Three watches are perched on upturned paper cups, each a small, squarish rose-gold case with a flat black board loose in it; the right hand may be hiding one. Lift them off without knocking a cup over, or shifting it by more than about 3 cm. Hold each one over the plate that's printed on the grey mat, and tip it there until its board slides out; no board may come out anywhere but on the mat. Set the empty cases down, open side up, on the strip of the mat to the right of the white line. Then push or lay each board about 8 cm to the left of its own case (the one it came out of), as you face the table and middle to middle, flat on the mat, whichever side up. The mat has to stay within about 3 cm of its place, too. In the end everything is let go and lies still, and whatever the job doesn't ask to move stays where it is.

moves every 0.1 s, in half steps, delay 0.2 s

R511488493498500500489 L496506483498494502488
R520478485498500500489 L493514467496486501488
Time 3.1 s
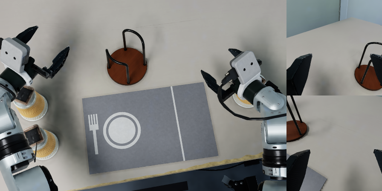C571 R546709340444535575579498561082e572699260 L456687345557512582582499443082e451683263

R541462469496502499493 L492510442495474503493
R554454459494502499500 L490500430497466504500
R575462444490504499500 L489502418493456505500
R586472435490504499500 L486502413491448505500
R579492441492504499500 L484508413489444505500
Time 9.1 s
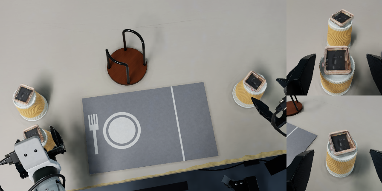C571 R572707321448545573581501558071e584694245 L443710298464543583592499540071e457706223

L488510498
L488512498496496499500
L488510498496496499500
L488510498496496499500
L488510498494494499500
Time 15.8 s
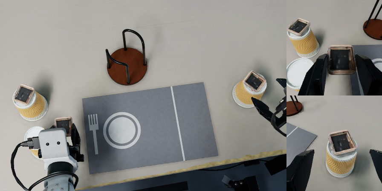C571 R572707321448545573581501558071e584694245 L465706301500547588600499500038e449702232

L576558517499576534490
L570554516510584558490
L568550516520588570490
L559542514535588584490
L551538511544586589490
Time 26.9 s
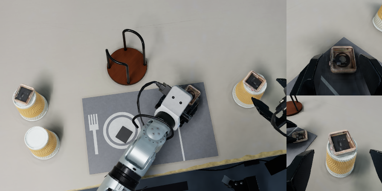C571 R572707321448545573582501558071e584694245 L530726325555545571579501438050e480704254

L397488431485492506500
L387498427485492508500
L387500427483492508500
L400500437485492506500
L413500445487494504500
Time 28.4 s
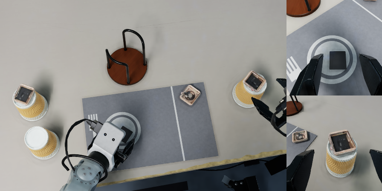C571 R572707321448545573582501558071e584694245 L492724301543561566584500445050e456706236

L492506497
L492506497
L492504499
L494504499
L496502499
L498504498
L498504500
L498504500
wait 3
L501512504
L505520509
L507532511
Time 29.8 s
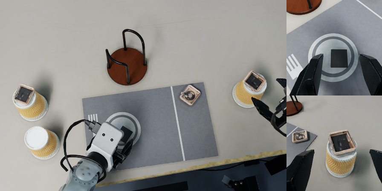C571 R572707321448545573582501558071e584694245 L491725301543562566584499446050e456706235

L504536513
L503532508
L501526506
L501516504
L500512502
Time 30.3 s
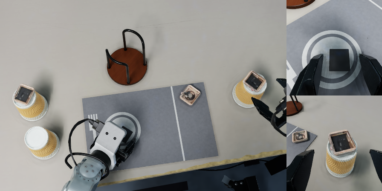C571 R572707321448545573582501558071e584694245 L492732302543562565584499446050e457706235

L500506500
L500504500
L498504500
L498504500
L498504498
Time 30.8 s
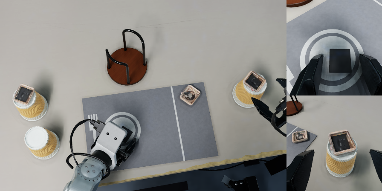C571 R572707321448545573582501558071e584694245 L493732303544561566584499446050e457707234

L498504498
L498504498
L498504498
L498504498
L498504498
L498504498
L498504498
hold
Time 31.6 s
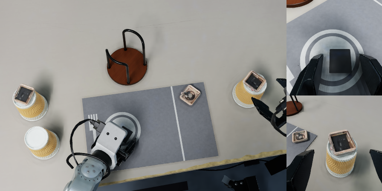C571 R572707321448545573582501558071e584694245 L493732303543561566584499446050e457706234

L498504498498502500460
L500506498498502500460
L502506498498502500463
L502506498498500500472
L500506498498500500472
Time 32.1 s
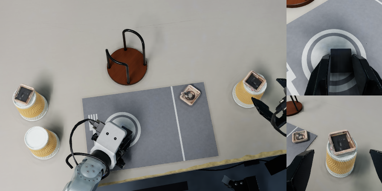C571 R572707321448545573582501558071e584694245 L492733303543561567584500445029e457706234

L500506498496500499472
L501500496
L501496496
L500484498
L500474498
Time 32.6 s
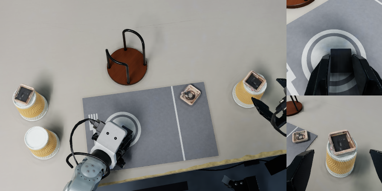C571 R572707321448545573582501558071e584694245 L492733303543562566584500445029e457706235

L502472500
L505470505
L505478507507500497490
L505482507507502497490
L505484509507502497490
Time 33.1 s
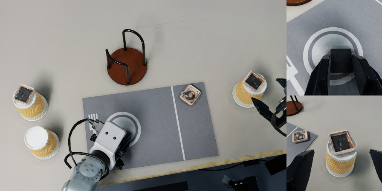C571 R572707321448545573582501558071e584694245 L492730302542564564584499446029e456706236

L505486509
L505486507
L505486507
L505486507
L505486507
L505486507
L505486507
L505486507
L503488507
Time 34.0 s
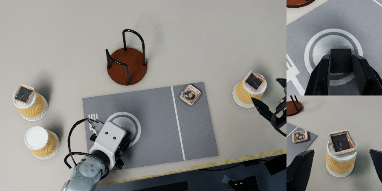C571 R572707321448545573582501558071e584694245 L492730302542564565584500446029e456706236

L503492505
L502496502
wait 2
L512488514
L525478526
L546476545
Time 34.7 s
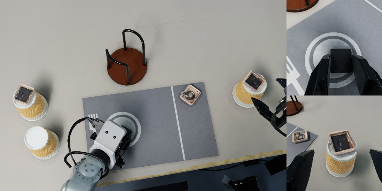C571 R572707321448545573582501558071e584694245 L493728303544561566583500445029e458706239

L561484555494498501490
L573504569493498503490
L576522573491498505490
L562544563493498505490
L547552553497498506490
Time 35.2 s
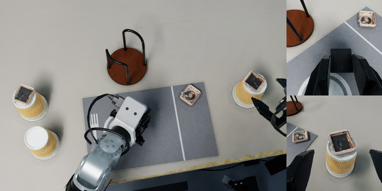C571 R572707321448545573582501558071e584694245 L507722317545560566583499445029e467705252

L526554532
L517544521
L507530509
L505518505
L504508503
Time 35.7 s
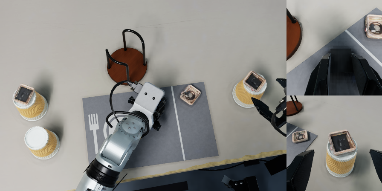C571 R572707321448545573582501558071e584694245 L513732324542562566584499446029e474703257

L502506500
L502506498
L502506498
L502504498
L503504496
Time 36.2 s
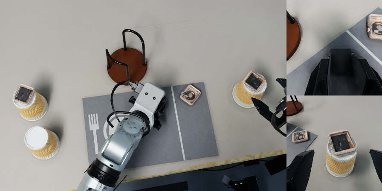C571 R572707321448545573582501558071e584694245 L513732325543561566584500446029e474703257

L501506496
L503506496
L503504496
L503506496
L503506496
L503504496
L503504496
L503504496498502502540
L503504496498502502540
L500506498497502504536
L498506498499500504516
L498506498
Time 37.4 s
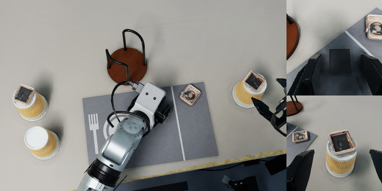C571 R572707321448545573582501558071e584694245 L514732325544561566584499445067e474703257

L500506498
L500506498
L500506498
L497486493
L493468489
L484432484500500500500
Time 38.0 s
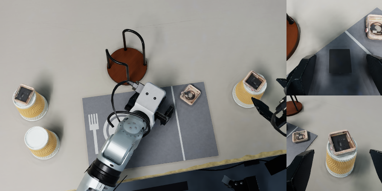C571 R572707321448545573582501558071e584694245 L514732325543562566584500446069e473703258

L478408483503498496500
L463386479505496495500
L445378476507492495500
L421384477507492495500
L404396478507490495500
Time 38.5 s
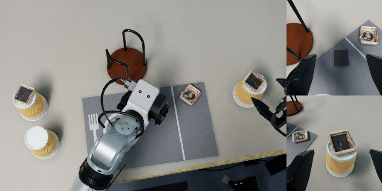C571 R572707321448545573582501558071e584694245 L507714321542560568586500448069e469700259

L390420478507494495500
L396432477508498489500
L381452487510494489500
L376466492512492490500
L369482500514490490500
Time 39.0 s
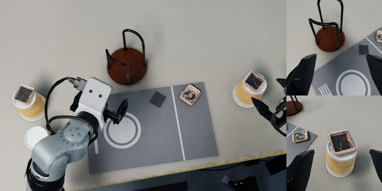C571 R572707321448545573582501558071e584694245 L478698317536556574590501456069e450691254

L366490505516490490500e437462406
L361504509517488492500
L359510508519488495500
L374514508516490498500
L384516506514490502500
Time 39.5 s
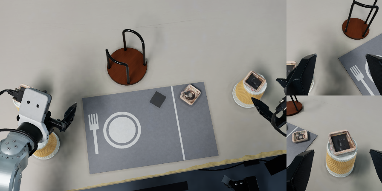C571 R572707321448545573582501558071e584694245 L451703315535550579592496462069e437685238

L411516501510492501500
L428518498508494503500
L450512499506496503500
L462508499
L476502499
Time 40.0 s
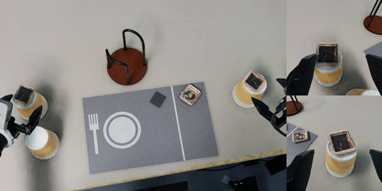C571 R572707321448545573582501558071e584694245 L437707316533545583593498464069e436685235

L484496500
L488494500
L490494501
L490494501
L490494501
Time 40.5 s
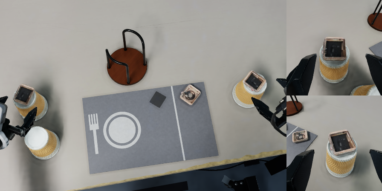C571 R572707321448545573582501558071e584694245 L435708315533545583593498464069e437686235

L490492501
L490492501
L490492501
L490492501
L490494501
L490492501
L490494501
L492496511
L495500520502500500500
L498508528500502500500
L498516530500504502500
L497520524
L496520516
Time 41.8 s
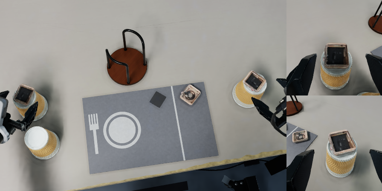C571 R572707321448545573582501558071e584694245 L436708320534544583593498463069e437686239

L497514508
L497506508
L495502503
L495498503
L496496501
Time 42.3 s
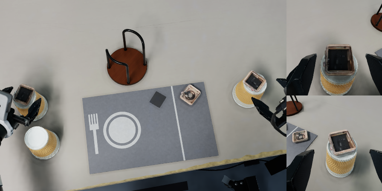C571 R572707321448545573582501558071e584694245 L436712322534545582593498462069e439687242

L496496501
L496496501
L496496501
L496496501
L496496501
L496496501
L496494501
L496494501
L496496501
L496496501
L496496501500498500460
L496494501500498500460
L496494501500500500460
L496494501502500500463
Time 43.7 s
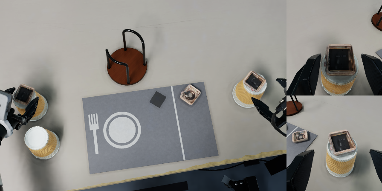C571 R572707321448545573582501558071e584694245 L436712322534545582593498463038e439687242

L496494501502500500463
L496494501502500502463
L496490499
L496482499
L496468499
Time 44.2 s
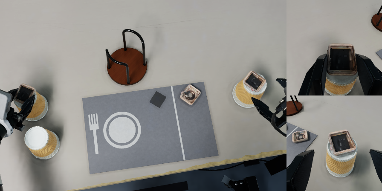C571 R572707321448545573582501558071e584694245 L436712322534545582593498462038e439686243

L496456501
L498456502
L500464502
L500476502
L497482504
